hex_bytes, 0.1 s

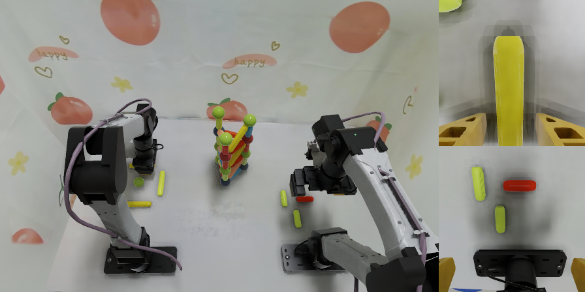R 251 677 270, 0 100 -1, 100 0 2, 93. L -260 814 427, -16 99 -1, -2 1 100, 37. Camera 829, -1 85 52, 100 1 0

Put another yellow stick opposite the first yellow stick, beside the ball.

80080080080080080001F8178397937BD8007F58E4
